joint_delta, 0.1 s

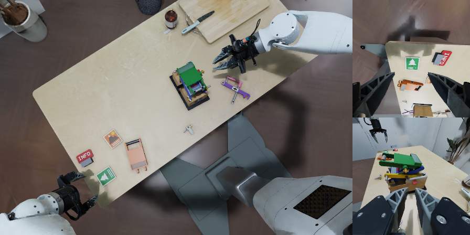R joints -2 -42 -29 -77 71 -3 38, 507 -100 133, 23 77 -59, 96 -30 -1, 14. L joints -12 -33 77 -39 114 41 69, 368 540 94, 2 -34 -94, 100 9 -1, 77. Camera 304 207 903, 14 -9 -99, -52 -85 0

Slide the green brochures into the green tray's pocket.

R500500500500500500500499 L511497498500500505490501
